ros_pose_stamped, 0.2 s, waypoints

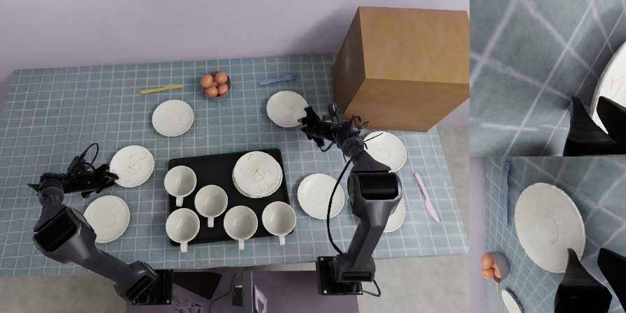R 489 -246 57, 57 30 -76, -68 -35 -65, 29. L 335 430 20, 31 -45 -83, 49 -68 55, 24. Camera -7 5 1033, 37 0 -93, -5 -100 -2
right_pose: {position: {x: 0.4885, y: -0.2455, z: 0.0573}, orientation: {x: -0.803, y: 0.487, z: -0.177, w: 0.295}}
right_gripper: {position: 0.0285}
left_pose: {position: {x: 0.3345, y: 0.4296, z: 0.0204}, orientation: {x: 0.912, y: 0.293, z: 0.084, w: 0.275}}
left_gripper: {position: 0.0237}

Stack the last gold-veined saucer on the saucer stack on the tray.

right_pose: {position: {x: 0.4885, y: -0.2456, z: 0.0573}, orientation: {x: -0.803, y: 0.487, z: -0.176, w: 0.296}}
right_gripper: {position: 0.0293}
left_pose: {position: {x: 0.3376, y: 0.4267, z: 0.0221}, orientation: {x: 0.912, y: 0.288, z: 0.086, w: 0.280}}
left_gripper: {position: 0.0231}
